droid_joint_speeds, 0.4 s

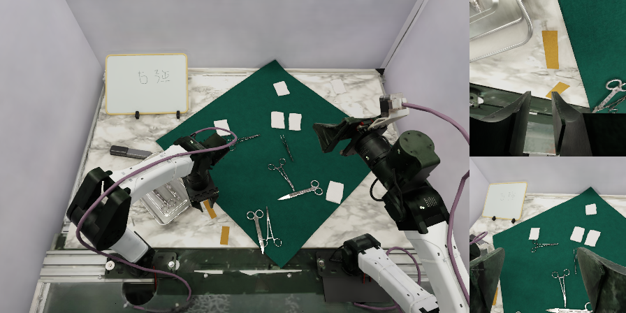R joints 19 38 56 -21 -5 16, 248 -193 363, 91 40 -6, 37 -88 -28, 88. L joints -42 88 60 -62 0 -63, 160 122 73, 0 0 -100, 37 -93 0, 27. Camera -172 45 946, 49 -1 -87, -1 -100 1

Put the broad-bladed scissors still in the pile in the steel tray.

[0.00, 0.00, 0.00, 0.00, 0.00, 0.00, 0.00, -0.67, 0.55, 0.62, -0.08, 0.00, -0.29, 0.68]
